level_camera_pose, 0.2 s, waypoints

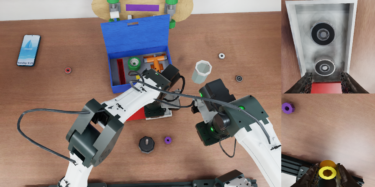R 203 726 148, -1 100 2, 93 0 38, 18. L 34 855 269, -1 100 -1, 12 -1 -99, 34. Camera 891, -1 93 37, 100 1 0
R551681287499600502593500538018 L508714317499600499512499401034

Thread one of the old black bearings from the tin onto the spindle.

R551681287499600501593500538000 L509714317499600500513500401033
